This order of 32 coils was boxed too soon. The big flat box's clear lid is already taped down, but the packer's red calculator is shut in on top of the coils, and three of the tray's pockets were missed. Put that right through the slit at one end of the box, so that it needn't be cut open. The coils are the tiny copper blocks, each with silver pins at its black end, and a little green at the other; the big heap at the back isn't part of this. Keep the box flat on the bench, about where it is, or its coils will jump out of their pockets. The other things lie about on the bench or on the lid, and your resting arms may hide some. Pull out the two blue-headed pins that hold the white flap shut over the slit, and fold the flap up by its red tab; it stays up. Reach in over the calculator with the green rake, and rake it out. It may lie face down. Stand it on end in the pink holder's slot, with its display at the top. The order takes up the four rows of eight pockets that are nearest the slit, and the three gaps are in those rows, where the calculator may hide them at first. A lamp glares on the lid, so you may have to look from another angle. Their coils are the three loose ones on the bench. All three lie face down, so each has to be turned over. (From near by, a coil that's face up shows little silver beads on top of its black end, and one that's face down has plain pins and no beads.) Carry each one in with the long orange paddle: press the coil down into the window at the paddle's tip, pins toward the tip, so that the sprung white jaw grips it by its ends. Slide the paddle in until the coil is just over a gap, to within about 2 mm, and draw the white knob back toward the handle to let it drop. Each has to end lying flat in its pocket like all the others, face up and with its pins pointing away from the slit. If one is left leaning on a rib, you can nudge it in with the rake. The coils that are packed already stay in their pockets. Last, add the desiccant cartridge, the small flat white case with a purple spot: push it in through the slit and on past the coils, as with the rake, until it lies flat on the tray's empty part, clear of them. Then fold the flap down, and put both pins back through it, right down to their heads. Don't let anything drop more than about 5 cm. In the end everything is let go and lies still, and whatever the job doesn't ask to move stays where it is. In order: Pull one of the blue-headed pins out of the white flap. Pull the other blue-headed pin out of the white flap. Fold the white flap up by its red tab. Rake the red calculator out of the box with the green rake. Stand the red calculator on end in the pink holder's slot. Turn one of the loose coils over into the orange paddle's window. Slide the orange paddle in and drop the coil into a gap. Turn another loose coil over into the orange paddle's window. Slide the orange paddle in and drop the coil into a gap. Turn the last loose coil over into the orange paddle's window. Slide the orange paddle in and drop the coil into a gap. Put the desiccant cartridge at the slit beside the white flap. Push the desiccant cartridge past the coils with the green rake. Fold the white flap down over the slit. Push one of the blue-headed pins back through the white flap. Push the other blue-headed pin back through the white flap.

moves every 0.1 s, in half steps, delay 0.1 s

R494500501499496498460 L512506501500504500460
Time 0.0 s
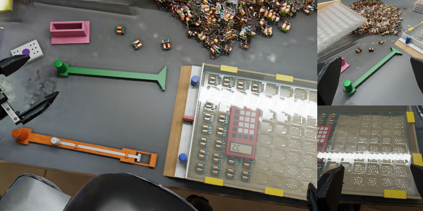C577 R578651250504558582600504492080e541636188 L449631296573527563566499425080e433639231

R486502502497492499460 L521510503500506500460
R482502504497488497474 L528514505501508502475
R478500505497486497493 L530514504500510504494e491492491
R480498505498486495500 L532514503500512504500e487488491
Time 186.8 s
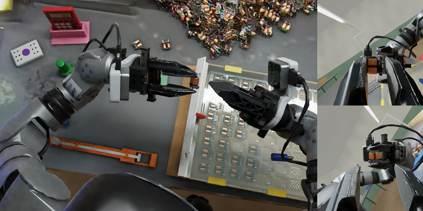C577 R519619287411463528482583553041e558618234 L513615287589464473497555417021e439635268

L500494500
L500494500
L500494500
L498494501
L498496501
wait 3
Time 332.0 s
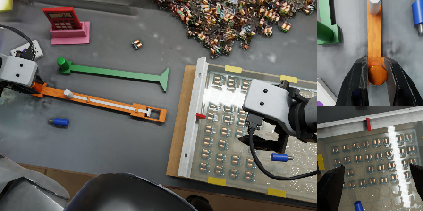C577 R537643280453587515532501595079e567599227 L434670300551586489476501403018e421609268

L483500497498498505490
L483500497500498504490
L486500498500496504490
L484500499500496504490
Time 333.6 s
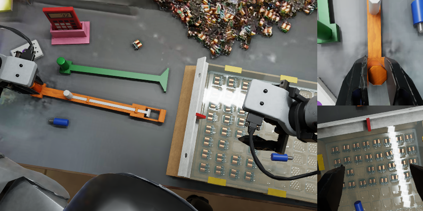C577 R537643280453587515532501595079e567599227 L433670300550586489477501403018e421609268

L486500498
L484500499
L484500499
L484500499500498504523
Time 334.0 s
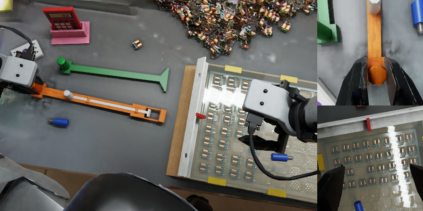C577 R537643280453587515532501595079e567599227 L433670300550586488477501403018e421609268

L487500500500498504523
L487500500500498504518
L486500498500496504500
L486500498498496505500
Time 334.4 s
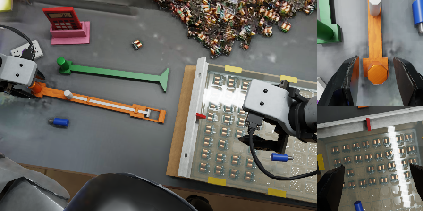C577 R537643280453587515532501595079e567599227 L433670300551586489476501403040e421610268

L485500496498498505500
L484500499499498507500
L482488499501498506500
L479476498498498505500
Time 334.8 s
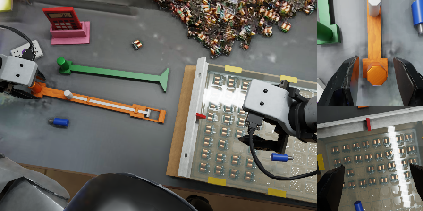C577 R537643280453587515532501595079e567599227 L434670300550586488476501403040e421609268

L479468498498496505500
L482466499
L481468498
L492470501500490500500
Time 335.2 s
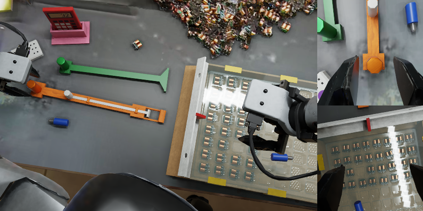C577 R537643280453587515532501595079e567599227 L432665300549586488476501403040e420604268

L497468503501484497500
L502470505503482497500
L515476509503476492500
L519484509505470491500
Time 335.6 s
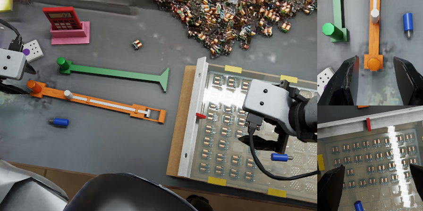C577 R537643280453587515532501595079e567599227 L433659300552585492482502402040e420598267

L520490506503468492500
L521492508505466491500
L522494510504466489500
L517496508502468490500
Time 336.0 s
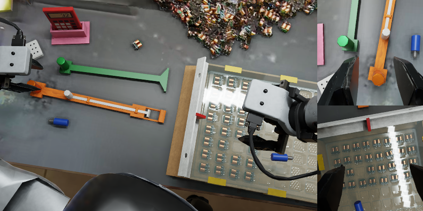C577 R537643280453587515532501595079e567599227 L439657302558581504499506400040e422590268

L517498508503466492500
L514498507504466494500
L511500504502468495500
L511500506501466493500
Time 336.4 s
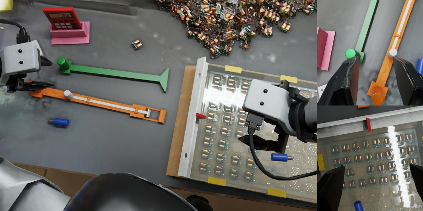C577 R537643280453587515532501595079e567599227 L445655304563576517517508402040e424586269

L512500508501466493500
L510502507500468496500
L507506506500466496500
L508506507502466495500
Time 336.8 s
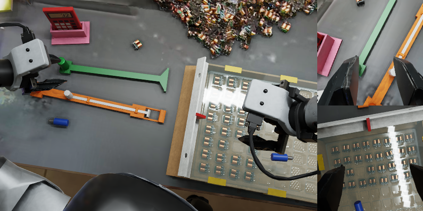C577 R537643280453587515532501595079e567599227 L450654306564571530535508407040e426583269

L505506506502468495500
L506504508502468495500
L508504512502466495500
L507504510502468495500
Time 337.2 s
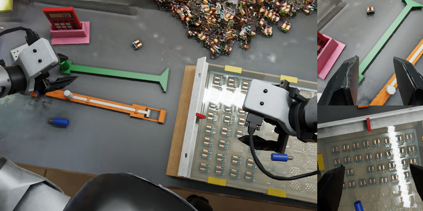C577 R537643280453587515532501595079e567599227 L455654307562565543551508415040e426583269

L509504511502468495500
L512506512501466493500
L511508510501470493500
L511508510501470493500
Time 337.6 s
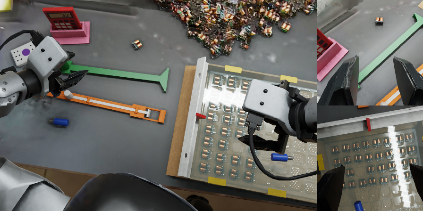C577 R537643280453587515532501595079e567599227 L459653310557560556567506426040e426584269

L514508511504468494500
L513508509502472495500
L513508509500472496500
L516508510500470496500
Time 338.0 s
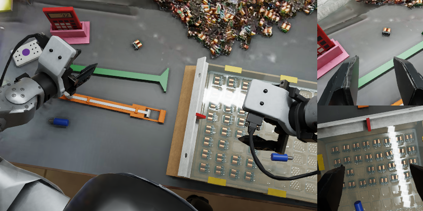C577 R537643280453587515532501595079e567599227 L463653313549555568580503440040e423588268

L515508509500472496500
L516510510497472499500
L517508512496472502500
L515510509494474501500
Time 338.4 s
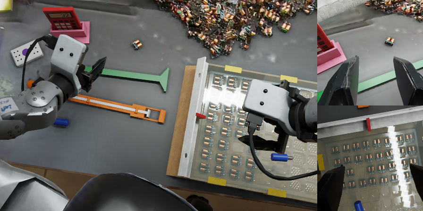C577 R537643280453587515532501595079e567599227 L467653315539552576589498455040e420596267

L512514508491472504500
L514514511486470504500
L512514508486474504500e514544516
L510516507485472507500
